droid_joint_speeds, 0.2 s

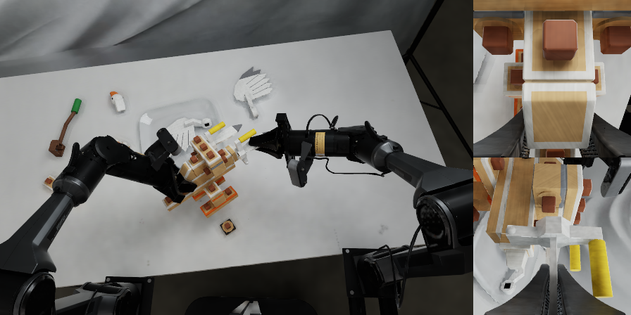R joints 9 93 -40 -82 -62 -33, 288 -55 202, 26 93 -25, 29 18 94, 4. L joints -7 86 -52 -40 61 61, 234 111 154, -2 -57 -82, -82 -46 34, 31. Camera -20 -13 840, 40 1 -92, -11 -99 -6

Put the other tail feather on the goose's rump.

[0.10, 0.07, 0.03, 0.13, 0.04, -0.13, 1.00, 0.00, 0.00, 0.00, 0.00, 0.00, 0.00, 1.00]
